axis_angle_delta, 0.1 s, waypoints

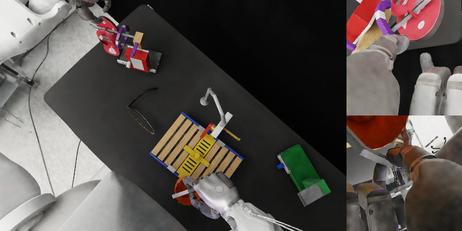R 253 -46 214, -32 29 -90, -56 -82 -6, 8, tips -37 -91 190, -35 -105 191, -19 -80 96, 0 -82 92, 20 -87 81. L 470 540 237, 3 -8 -100, 90 43 -1, 24, tips -42 83 195, -40 114 195, -17 78 100, 1 80 93, 21 83 84. Camera 261 25 998, 15 14 -98, 68 -73 0

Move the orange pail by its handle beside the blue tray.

right position: -1.0 0.9 -0.4; rotation: 0.08 -0.09 0.99 4.0; gripper: 0.0; index: 0.0 0.0 0.0
left position: 0.0 0.0 0.0; rotation: -0.28 0.37 -0.89 0.4; gripper: 2.7; thumb: 0.0 0.1 0.0; index: 0.0 -0.1 0.0; ring: 0.0 0.0 0.0
